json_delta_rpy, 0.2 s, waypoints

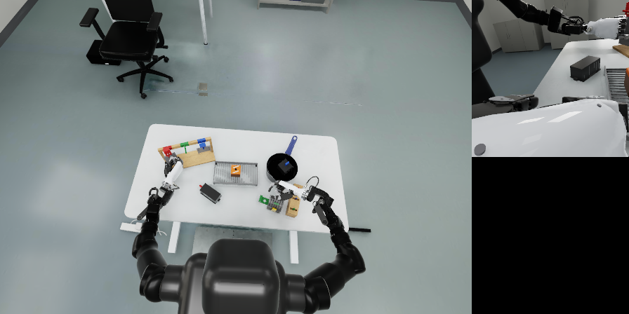R 387 -156 90, -33 93 -14, 94 31 -16, 27, tips -54 113 196, -56 177 187, -63 128 153, -84 130 144, -104 131 134. L 561 385 26, 74 46 -49, 52 -85 0, 61, tips 39 111 194, 40 194 190, 56 130 159, 76 134 150, 96 137 141. Camera 67 10 1147, 43 2 -90, 7 -100 2

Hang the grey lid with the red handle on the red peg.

{"right": {"position": {"x": 0.3, "y": -0.2, "z": 0.4}, "rotation": {"roll": -0.2, "pitch": 0.1, "yaw": -0.2}, "grip": 0.33, "thumb": {"thumb_x": -0.1, "thumb_y": 1.1, "thumb_z": -0.1}, "index": {"index_x": -0.1, "index_y": -0.8, "index_z": 0.1}}, "left": {"position": {"x": 0.2, "y": 0.1, "z": -0.2}, "rotation": {"roll": -0.4, "pitch": 0.5, "yaw": 0.0}, "grip": 0.25, "thumb": {"thumb_x": 0.0, "thumb_y": -1.2, "thumb_z": 0.1}, "index": {"index_x": -0.3, "index_y": 0.7, "index_z": -0.4}}}
